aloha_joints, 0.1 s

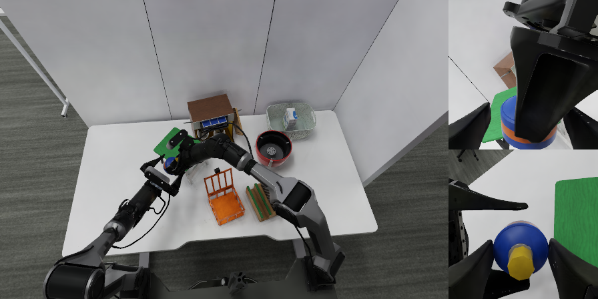R joints 48 124 -118 25 52 -15, 332 163 231, 15 69 -71, 83 -48 -29, 57. L joints -7 73 -23 34 -36 3, 329 175 220, 84 -49 -25, -55 -72 -43, 79. Camera -97 25 1035, 51 -4 -86, -6 -100 0
[-0.118, 1.274, -0.393, 0.597, -0.632, 0.060, 0.79, 0.833, 2.169, -2.064, 0.431, 0.912, -0.263, 0.58]

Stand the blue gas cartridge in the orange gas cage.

[-0.041, 1.143, -0.333, 0.778, -0.607, -0.099, 0.81, 0.832, 2.165, -2.067, 0.435, 0.918, -0.268, 0.16]
